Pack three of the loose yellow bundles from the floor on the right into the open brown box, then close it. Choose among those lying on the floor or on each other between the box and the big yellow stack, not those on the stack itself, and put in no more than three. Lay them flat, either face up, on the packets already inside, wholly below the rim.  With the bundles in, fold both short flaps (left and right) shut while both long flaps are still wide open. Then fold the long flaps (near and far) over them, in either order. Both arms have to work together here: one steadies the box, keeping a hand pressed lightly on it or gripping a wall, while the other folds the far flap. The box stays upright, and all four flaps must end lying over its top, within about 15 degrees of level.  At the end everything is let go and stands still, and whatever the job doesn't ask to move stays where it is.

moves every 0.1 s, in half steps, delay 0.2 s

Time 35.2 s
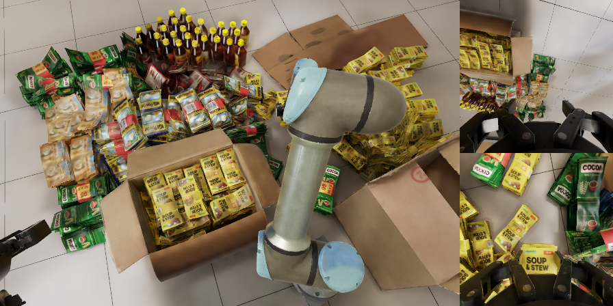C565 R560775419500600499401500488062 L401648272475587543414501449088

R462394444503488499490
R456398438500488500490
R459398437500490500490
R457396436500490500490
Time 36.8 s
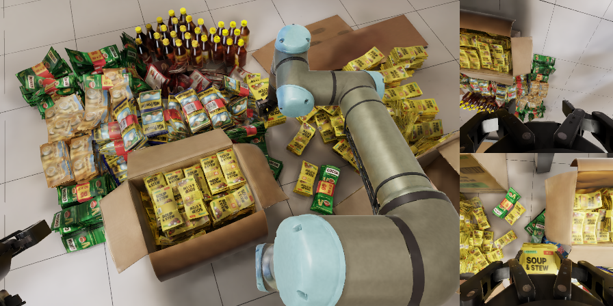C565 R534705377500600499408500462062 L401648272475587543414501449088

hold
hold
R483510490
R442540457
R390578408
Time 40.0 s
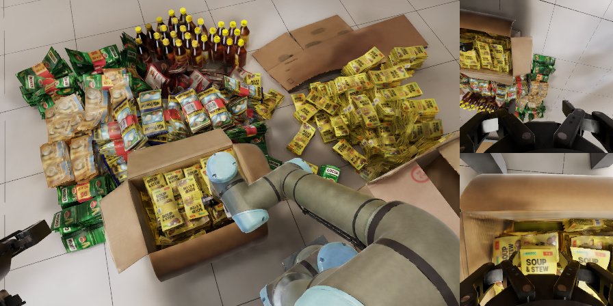C565 R496748318500600499408500461079 L401648272475587543414501449088

R503428502
R520396517500500500460
R539396531500500500460
R566406550500500500460
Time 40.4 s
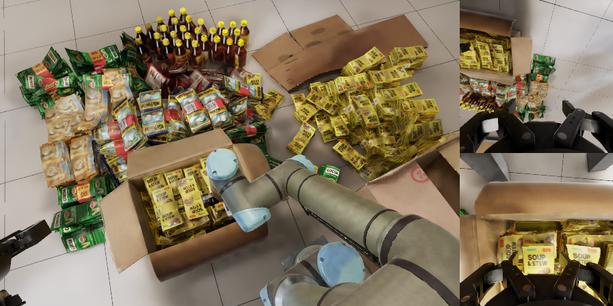C565 R496740318500600499408500461079 L401648272475587543414501449088

R578418557500500500460
R586426562500500500460
R583426563502500501462
R585426564502500501476
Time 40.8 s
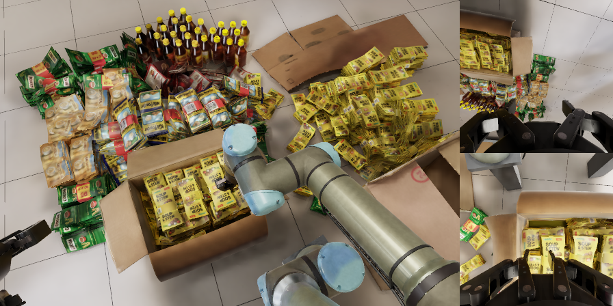C565 R508724326500600499408500461031 L401648272475587543414501449088

R584426561500500500490
R583428560
R580432557
R551458536
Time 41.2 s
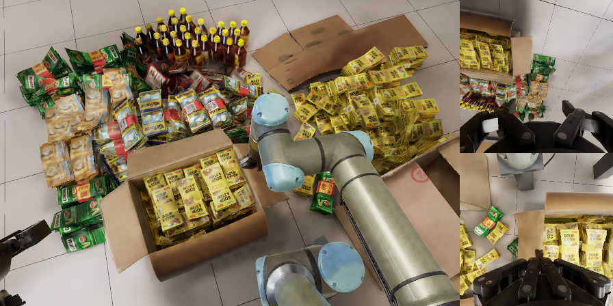C565 R523711337500600499408500461000 L401648272475587543414501449088

R521482515
hold
hold
hold
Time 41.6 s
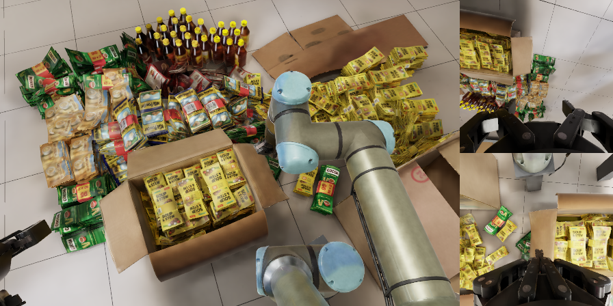C565 R531704343500600499408500461000 L401648272475587543414501449088

hold
R502506501497504501500
R503522507490512505500
R508544514478524510500
R511566521463538515500
R516584524452550517500
R518596525444560522500
R519604526439568523500
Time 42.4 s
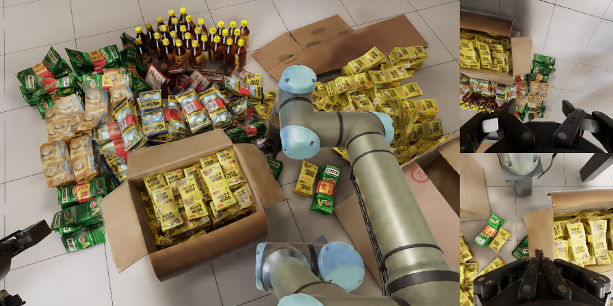C565 R532712346492598484403489477000 L401648272475587543414501449088

R522606525433574525500
R522604525429578524500
R525598525429578524500
R524590526429576524500
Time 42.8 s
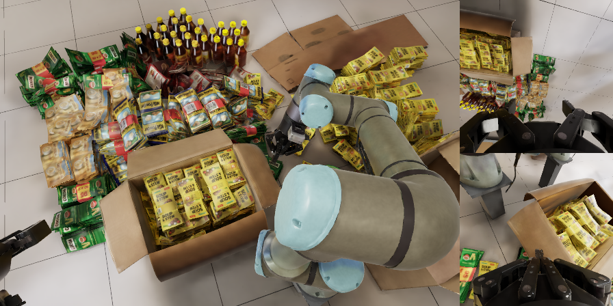C565 R535731350466583456407475527000 L401648272475587543414501449088

R523582524434570523500
R521572523440562522500
R520560517449550518500
R517544515461538514500
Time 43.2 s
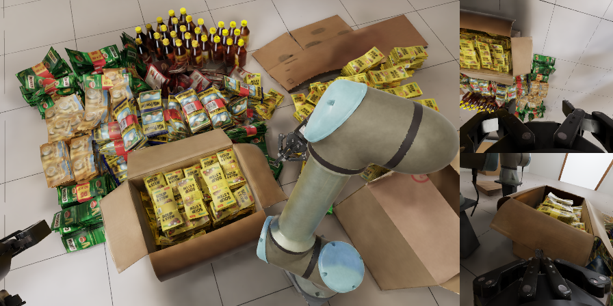C565 R539745354436558449430484570000 L401648272475587543414501449088

R511528509476524509500
R506512506489510503500
R503502502
R502500501
